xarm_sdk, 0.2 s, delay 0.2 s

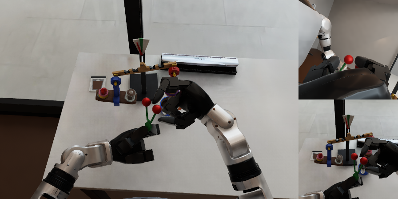R 257 -17 228, -45 87 19, 85 36 38, 31, tips -14 58 126, -14 97 123, -48 37 56. L 231 3 174, 10 -44 89, 50 -75 -43, 4, tips 18 80 118, 22 90 123, 51 42 48. Camera 0 -6 709, 50 1 -86, 1 -100 -1
right.set_servo_cartesian([256.7, -17.0, 227.6, 63.2, -64.8, -127.9])
right.set_gripper_position(277)
right.move_thumb(-13.7, 57.6, 126.1)
right.move_index(-13.9, 96.7, 123.2)
right.move_middle(-48.0, 36.6, 56.1)
left.set_servo_cartesian([230.9, 2.6, 174.2, -25.6, 8.4, -150.5])
left.set_gripper_position(36)
left.move_thumb(18.2, 79.9, 118.4)
left.move_index(21.9, 90.2, 122.7)
left.move_middle(50.9, 42.4, 47.7)

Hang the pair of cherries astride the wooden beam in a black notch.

right.set_servo_cartesian([270.0, -50.0, 217.9, 63.9, -66.3, -129.8])
right.set_gripper_position(333)
right.move_thumb(-13.6, 58.1, 126.0)
right.move_index(-13.8, 96.2, 123.0)
left.set_servo_cartesian([231.0, 2.7, 173.9, -25.5, 8.4, -150.5])
left.set_gripper_position(0)
left.move_thumb(18.3, 79.8, 118.4)
left.move_index(22.0, 90.4, 122.8)
left.move_middle(50.8, 42.4, 47.5)
